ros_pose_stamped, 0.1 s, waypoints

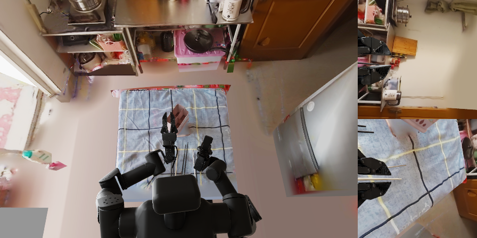R 408 -202 52, 59 -24 -77, -38 -93 0, 15. L 532 32 273, 98 2 21, 0 -100 9, 23. Camera 38 -23 1377, 39 0 -92, -3 -100 -1
right_pose: {position: {x: 0.4081, y: -0.2025, z: 0.0518}, orientation: {x: 0.922, y: -0.181, z: 0.335, w: 0.066}}
right_gripper: {position: 0.0154}
left_pose: {position: {x: 0.5320, y: 0.0318, z: 0.2728}, orientation: {x: 0.629, y: 0.033, z: 0.776, w: 0.029}}
left_gripper: {position: 0.0235}

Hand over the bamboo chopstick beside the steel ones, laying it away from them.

right_pose: {position: {x: 0.3995, y: -0.1997, z: 0.0485}, orientation: {x: 0.922, y: -0.189, z: 0.332, w: 0.066}}
right_gripper: {position: 0.0160}
left_pose: {position: {x: 0.5318, y: 0.0313, z: 0.2732}, orientation: {x: 0.629, y: 0.032, z: 0.776, w: 0.027}}
left_gripper: {position: 0.0250}
